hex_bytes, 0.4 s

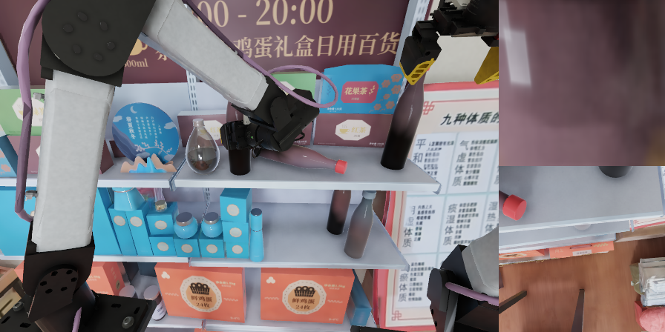R 317 53 391, 7 89 45, 99 0 -14, 94. L -32 197 560, -48 24 84, 87 3 49, 60. Camera 311, -1 47 88, 100 3 0

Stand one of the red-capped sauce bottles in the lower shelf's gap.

800800800800800800000A307A878F8AD9BE6A1CBF
